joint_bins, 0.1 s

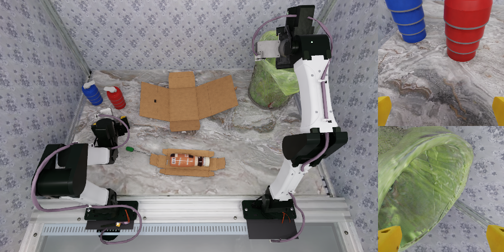R joints 1 108 132 -63 16 -96, 486 -337 369, 75 -25 -61, 65 11 75, 78. L joints 1 89 20 42 -15 -6, 369 357 69, 86 29 -42, 30 -95 -4, 93. Camera -112 -1 853, 50 0 -87, 0 -100 -1

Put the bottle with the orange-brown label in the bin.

132 125 124 125 131 132 216 128 128 128 128 128 128 255
